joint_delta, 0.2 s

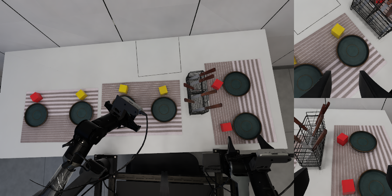R joints -1 0 -28 0 64 -4, 109 -308 261, 86 -2 -52, 0 -100 4, 100. L joints -31 67 -59 -13 52 12, 242 108 281, 37 -46 -81, -65 -75 13, 34. Camera 146 -9 979, 20 8 -98, -5 -99 -9

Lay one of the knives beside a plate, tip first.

L469572442474499531499
